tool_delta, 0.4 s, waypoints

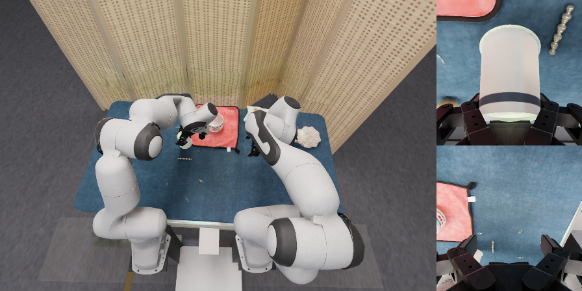R 159 937 548, -34 94 0, 3 1 -100, 85. L -199 1125 705, -59 81 1, -1 1 -100, 57. Camera 1231, 2 86 51, 100 -2 0

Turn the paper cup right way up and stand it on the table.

R464474552500454502500 L492532463499550501501
